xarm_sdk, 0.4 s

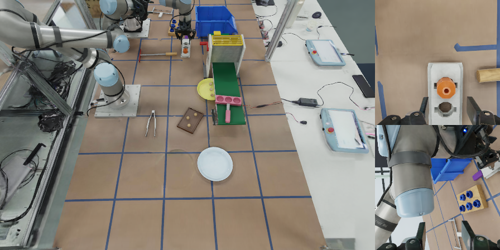R 227 21 365, 52 73 -44, -25 -36 -90, 48. L 422 62 97, 0 0 -100, -100 6 0, 51. Camera 427 -1124 998, 0 50 -87, 100 -1 -1
right.set_servo_cartesian([227.1, 21.4, 365.3, -116.0, -0.1, -35.2])
right.set_gripper_position(463)
left.set_servo_cartesian([421.9, 62.2, 97.4, -179.9, 0.0, -93.3])
left.set_gripper_position(495)

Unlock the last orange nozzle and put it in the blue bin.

right.set_servo_cartesian([227.0, 21.3, 365.1, -116.0, -0.1, -35.2])
right.set_gripper_position(469)
left.set_servo_cartesian([420.9, 61.8, 78.0, -180.1, 0.2, -93.3])
left.set_gripper_position(499)
